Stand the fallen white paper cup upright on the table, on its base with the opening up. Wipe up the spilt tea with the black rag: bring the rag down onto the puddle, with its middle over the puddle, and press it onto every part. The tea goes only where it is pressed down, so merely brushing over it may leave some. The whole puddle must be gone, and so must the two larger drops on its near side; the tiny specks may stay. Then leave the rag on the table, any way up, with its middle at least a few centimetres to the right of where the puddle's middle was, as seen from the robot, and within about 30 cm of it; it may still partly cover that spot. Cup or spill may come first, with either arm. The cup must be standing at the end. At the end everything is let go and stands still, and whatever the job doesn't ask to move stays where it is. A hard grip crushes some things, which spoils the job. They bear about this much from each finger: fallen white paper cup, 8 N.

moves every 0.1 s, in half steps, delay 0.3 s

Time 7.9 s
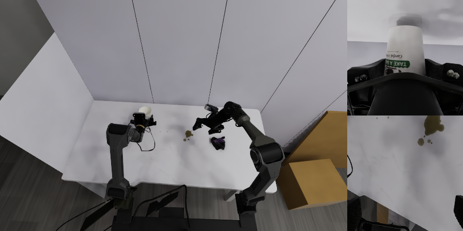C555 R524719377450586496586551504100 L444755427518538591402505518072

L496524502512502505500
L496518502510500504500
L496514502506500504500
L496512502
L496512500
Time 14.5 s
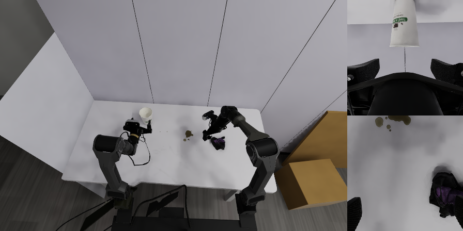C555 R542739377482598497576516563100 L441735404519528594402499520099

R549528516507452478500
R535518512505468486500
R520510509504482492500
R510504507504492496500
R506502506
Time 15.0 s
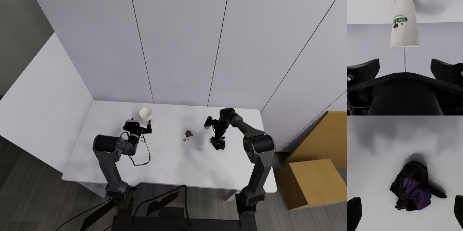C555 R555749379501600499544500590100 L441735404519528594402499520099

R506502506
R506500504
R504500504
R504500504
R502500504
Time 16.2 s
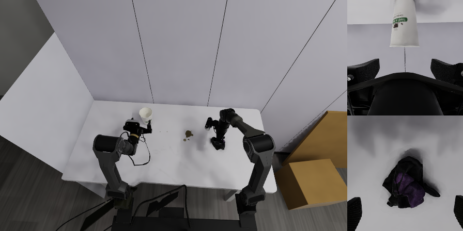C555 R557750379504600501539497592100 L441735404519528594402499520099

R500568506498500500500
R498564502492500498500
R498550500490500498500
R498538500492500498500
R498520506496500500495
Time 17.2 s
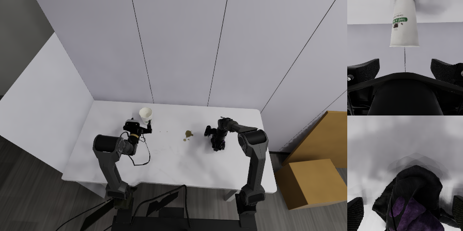C555 R558770378504600500538499593095 L441735404519528594402499520099

R496498506500500500492
R498498504500500500492
R498500502500502500492
R498500500500500500492
R498500498500500500492
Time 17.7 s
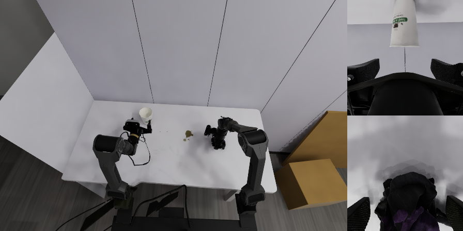C555 R558770379504600501538498593080 L441735404519528594402499520099

R500500498500500500492
R500500498500500500492
R500500498500500500492
R500500498500500500492
R502500498498500500492
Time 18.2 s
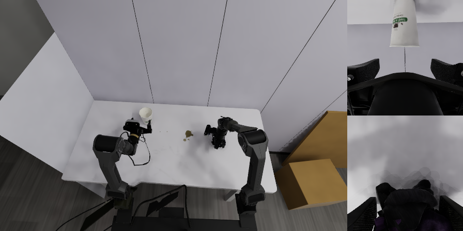C555 R558770380504600501538498593066 L441735404519528594402499520099

R502500498500500500492
R500500498500500500492
R500500500500500500492
R500500498500500500492
R500500498500500500492
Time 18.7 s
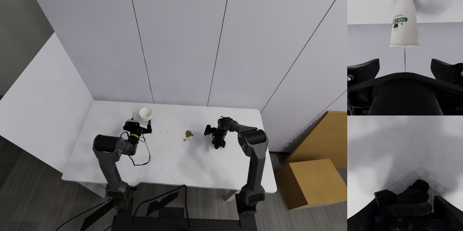C555 R558770380504600501538498593055 L441735404519528594402499520099

R500500500500500500492
R502500498498500500492
R500500498498500500492
R500502498500500500492
R500502498500500500492
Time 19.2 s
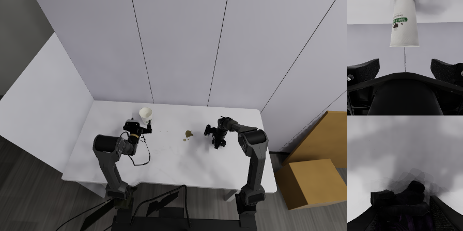C555 R558769380504600502538497593045 L441735404519528594402499520099

R500502498498500500492
R500502496498500500492
R500502498498500500495
R500502498500500500495
R498484500500502500506
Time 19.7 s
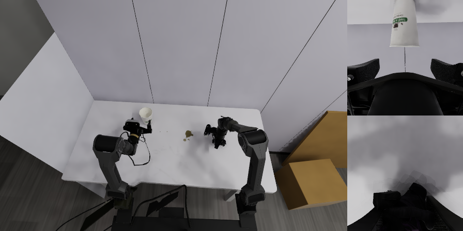C555 R558769380503600502538497593038 L441735404519528594402499520099

R494466500
R478448507
R461432520
R463442524
R477460517
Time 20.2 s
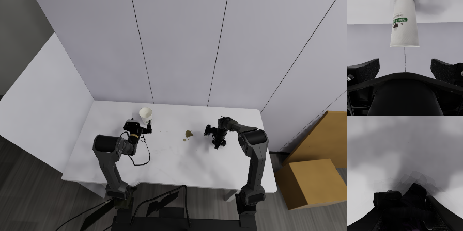C555 R558768379504600500538499592038 L441735404519528594402499520099

R491476510
R494480508
R494484508
R496490506
R498496504
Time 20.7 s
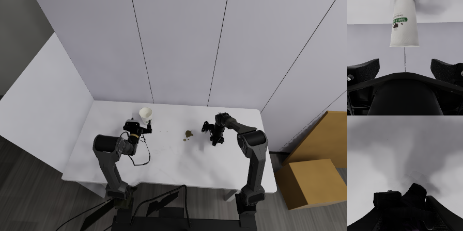C555 R553762381504600499539499592038 L441735404519528594402499520099

hold
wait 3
R473496511502494500500
R445492523504490502500
R441494523502490502500
R437504521500490500500
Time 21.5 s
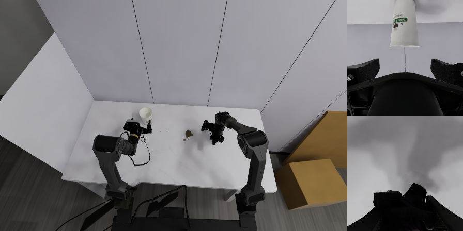C555 R552760382503600501539497592038 L441735404519528594402499520099

R433512519500490500500
R433514519500490500500
R429516524502490502500
R427518526502492500500
R433520523500492500500
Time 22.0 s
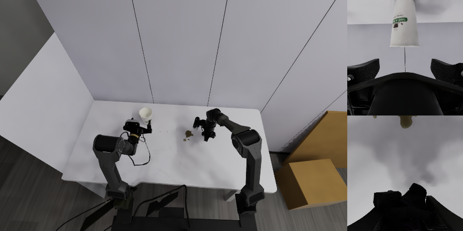C555 R541758387501600506532494594038 L441735404519528594402499520099

R431526523500494500500
R433530523500494500500
R437532521
R461526512
R472530507
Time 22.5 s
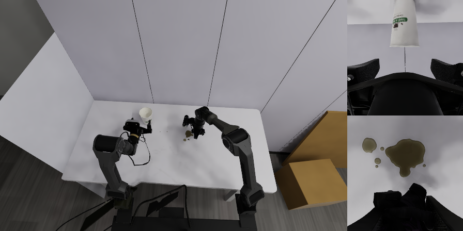C555 R524760394499600509526492596038 L441735404519528594402499520099

R478534509
R478536509
R480536507
R484530503
R490528502496500496500
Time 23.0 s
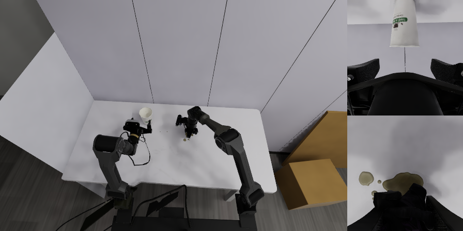C555 R515764397498600509525491596038 L441735404519528594402499520099

R496528500496502496500
R500530500494502496500
R500532498494502496500
R500530498496502496500
R502524498
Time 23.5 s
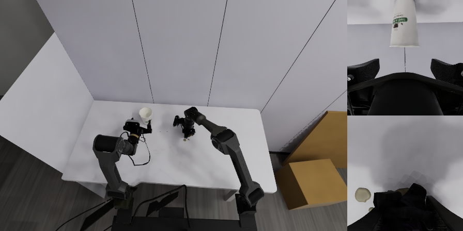C555 R511768398499600508525492596038 L441735404519528594402499520099

R502518498
R502516498
R502516496
R502516496
R502514496
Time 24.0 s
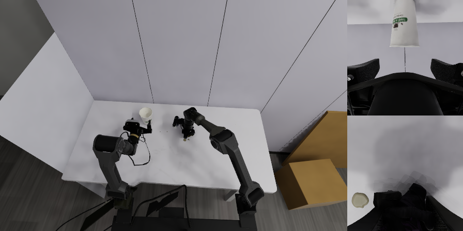C555 R511770399500600507526493596038 L441735404519528594402499520099

R502514496
R502512496
R502510498
R504510496
R504510496
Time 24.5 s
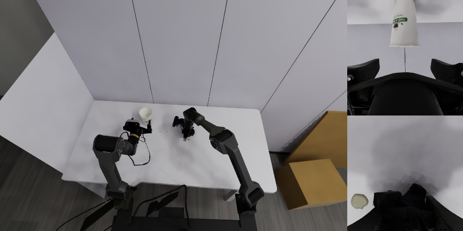C555 R511770399500600507526493596038 L441735404519528594402499520099

R504508498
R504508496
R504508496
R504506496
R502506498
R504506498
R504506498
R502504498
R502504498
R502504498
R502504498
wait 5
R505500516
R508500532
R493498524
R479496513
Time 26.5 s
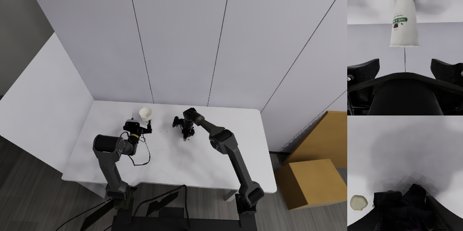C555 R511771399500600507526493596038 L441735404519528594402499520099

R476498493
R473498475
R470498461
R467498446
R465498438
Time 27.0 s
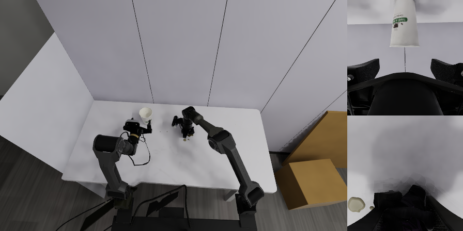C555 R510771399502600504526495596037 L441735404519528594402499520099

R465500432
R488498451
R508500468
R527498489
R540498504
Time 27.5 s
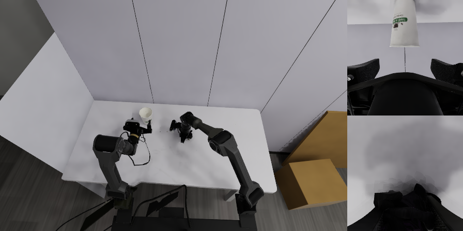C555 R507771393501600509527491596037 L441735404519528594402499520099

R543498518
R548498534
R552494543
R552492549
R564482539
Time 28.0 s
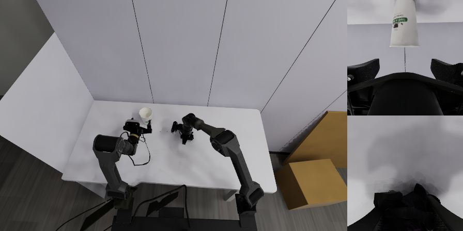C555 R509771391499600508526492596037 L441735404519528594402499520099

R577472528
R561474517
R566474507
R564472499
R564470499
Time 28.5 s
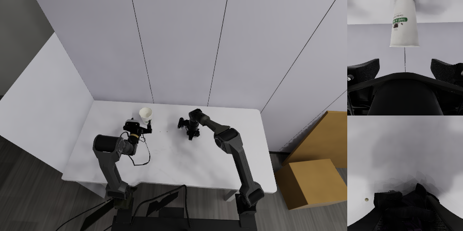C555 R520771396500600506526494596037 L441735404519528594402499520099

R556470501504500504500
R538470506506500504500
R527476511508500504500
R521480513508500504500
R519480515508500504500
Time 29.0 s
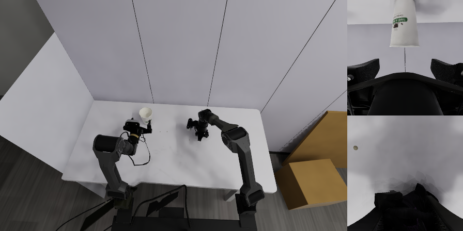C555 R533770394502600503526497597037 L441735404519528594402499520099

R519482515508500504500
R519484515508500504500
R519488515506500504500
R519490513506500504500
R519490513506500504500
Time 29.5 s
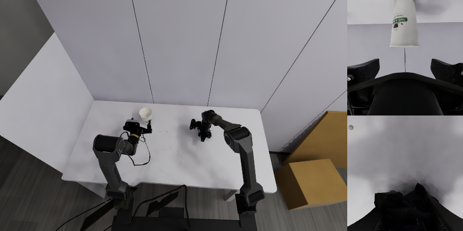C555 R537771393502600504525496597037 L441735404519528594402499520099

R517490511
R514490509
R512488509
R510488509
R511488511
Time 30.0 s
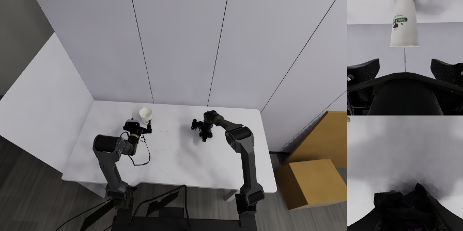C555 R539771393500600505525495597037 L441735404519528594402499520099

R511488511
R511488511
R511488511
R511488511
R511488511
R511488511
R511488511
R511488511
R490466506506504502500
R466442500510506504500
R438442493510504504500
R415444488510498504500
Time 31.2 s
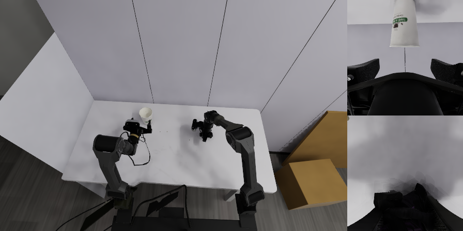C555 R539771393499600505525495597037 L441735404519528594402499520099

R412444494512496505500
R408452501512494507500
R410458506512496507500
R414464508512496507500
R438466509510498506500
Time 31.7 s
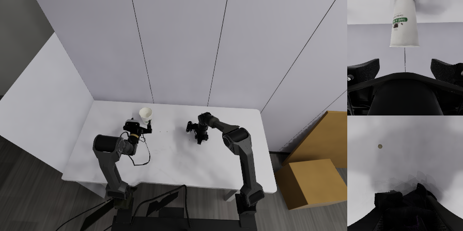C555 R530769388501600504526496597037 L441735404519528594402499520099

R448474511508498506500
R453478514508500504500
R453480514508500504500
R453482512508500506500
R458484510506500506500
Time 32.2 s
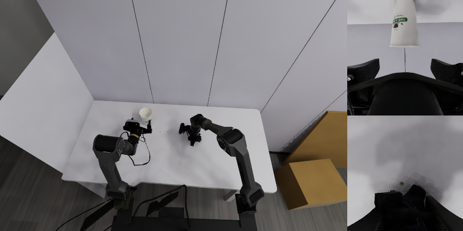C555 R520770386501600505524495597037 L441735404519528594402499520099

R464486508506500504500
R468490508504502504500
R468494508
R470500507502502504500
R472500505
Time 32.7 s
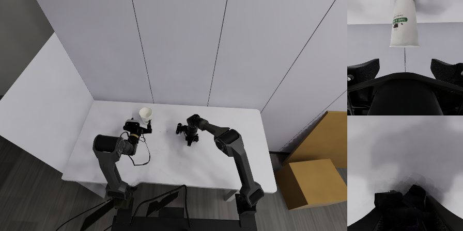C555 R516771386501600505525494597037 L441735404519528594402499520099

R472498503
R474498503
R476498503
R476498503
R476498503
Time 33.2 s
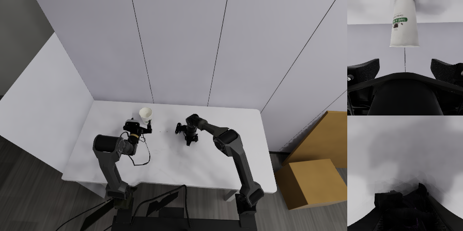C555 R515771387502600505526495596037 L441735404519528594402499520099

R476498503
R476498503
R476498503
R476498503
R476498503
R476498503
R476498503
R476498503
R482498503
R486498503
R472498505
R458496508
R485484515
R513474517
R545472524
R565470527
R576468532
R576472534506500502500
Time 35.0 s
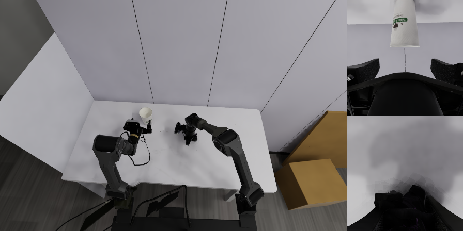C555 R515771388502600504526495597037 L441735404519528594402499520099

R566476531506500504500
R553476527508500504500
R541478524508500504500
R527476523508500504500
R519480519508498504500
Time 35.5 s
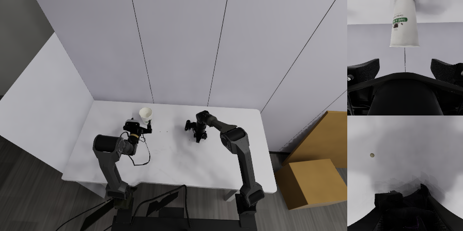C555 R531770391503600502526497597037 L441735404519528594402499520099

R515484519508498506500
R513484517508500506500
R513486517506500504500
R513488515506500504500
R515492515506500502500
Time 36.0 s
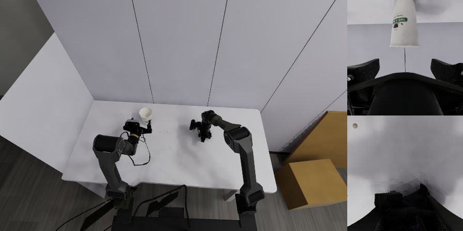C555 R537771392502600503525497597037 L441735404519528594402499520099

R517494515506500502500
R513492513506500502500
R509492512
R507492512
R506492510
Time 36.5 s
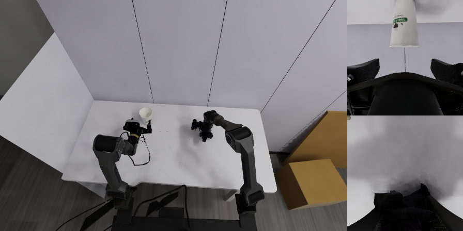C555 R539771393501600504525496597037 L441735404519528594402499520099

R506492510
R507492512
R506492510
R506492510
R506492510
R506492510
R506492510
R506492510
R507492512
R484468505508504502500
R464444500510506504500
R440444493510502504500
R416444492512498505500
R412444494512494505500
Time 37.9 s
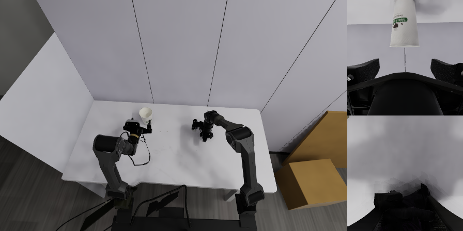C555 R539771393500600504526496596037 L441735404519528594402499520099

R408452499512494507500
R410458504512496507500
R412464508512496507500
R436466511510498506500
R448474511508498506500
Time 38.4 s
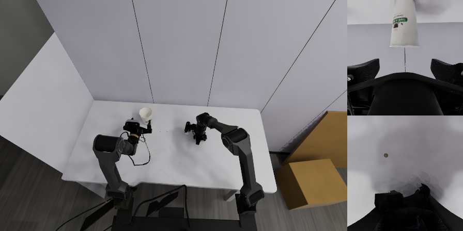C555 R529769388501600504525496597037 L441735404519528594402499520099

R453478514508500506500
R453480514508500506500
R453482512508500504500
R458484508506500504500
R464488508
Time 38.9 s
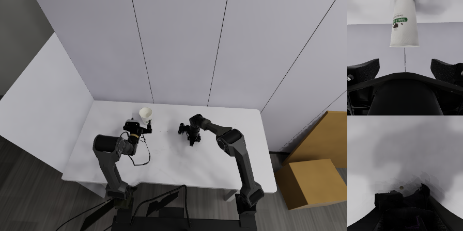C555 R519771386501600505524495597037 L441735404519528594402499520099

R468492508504502504500
R470496507
R470500505502502502500
R470502503
R472500503
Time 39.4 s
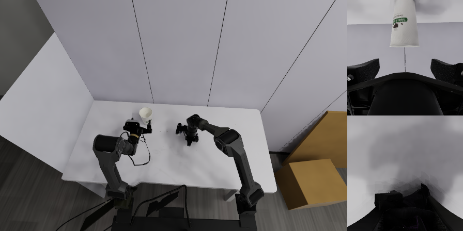C555 R516771387502600505525495597037 L441735404519528594402499520099

R472500503
R474500503504500504500
R474500503504500504500
R474500503504500506500
R472500503504498506500
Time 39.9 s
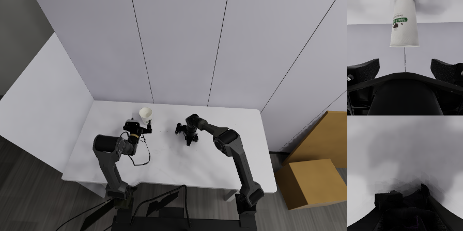C555 R516771387503600504526495596037 L441735404519528594402499520099

R474500503504498506500
R474500503504498506500
R474502503504498506500
R474500503504498506500
R474500503504498506500
R474500503504498506500
R474500503504500506500
R480502503504500506500
R484500505504498506500
R470500507504498506500
R456500510504500506500
R483486517504500506500
R511474523504500506500
R543474526
R565470529
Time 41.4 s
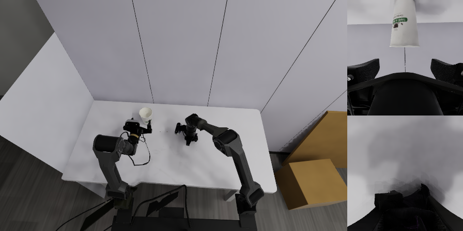C555 R515771387503600505526495596037 L441735404519528594402499520099

R576468532
R576472532
R563476529506498504500
R551478526506498504500
R541478524506498504500
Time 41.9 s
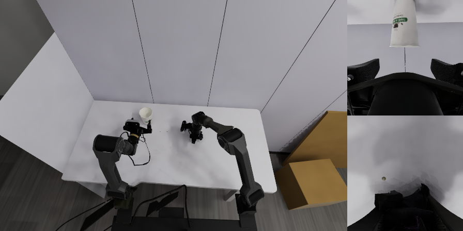C555 R523770390502600504526496596037 L441735404519528594402499520099

R529478523508500504500
R521482519508500504500
R515484517508500504500
R513486517508500504500
R513488517506500504500
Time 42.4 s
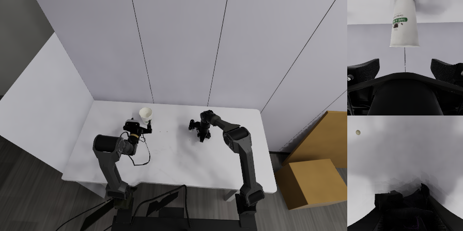C555 R536771392502600502526497597037 L441735404519528594402499520099

R515490515506500504500
R517492515506500504500
R517496513506500502500
R513494511
R509494512
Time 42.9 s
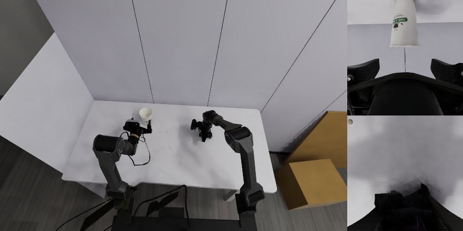C555 R538771393501600503526497597037 L441735404519528594402499520099

R509494512
R508494510
R509494512
R509494512
R509494512
R509494512
R509494512
R509494512
R508494510
R509494512
R509494512
R504492506
R500492500
R500492502504500500540
R500492502502500500540
R498494500502500500540
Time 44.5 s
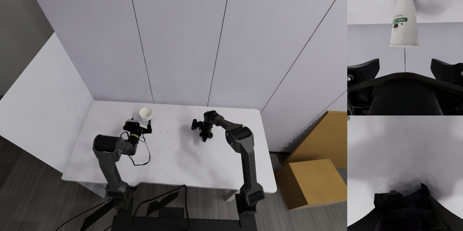C555 R539771393500600504526496597037 L441735404519528594402499520099

R498494496500500500530
R496496496500498500517
R500500500500500500506
R500500500
hold
